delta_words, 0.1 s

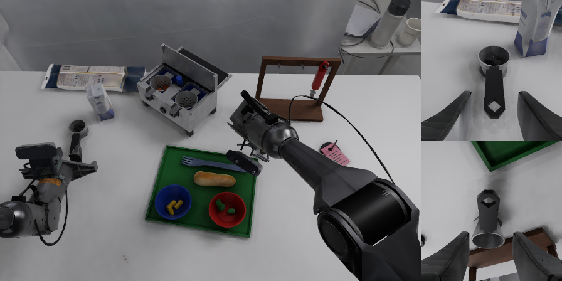R 139 650 423, 31 87 39, -78 0 62, 38. L -347 666 393, -10 41 91, 99 0 11, 37. Camera 722, 0 84 54, 100 0 0

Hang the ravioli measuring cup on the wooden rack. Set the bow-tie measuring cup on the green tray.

R right 9 down 21 away 9 tipaway 1 tipleft 1 close 2 L left 3 down 11 away 24 tipaway 1 close 1
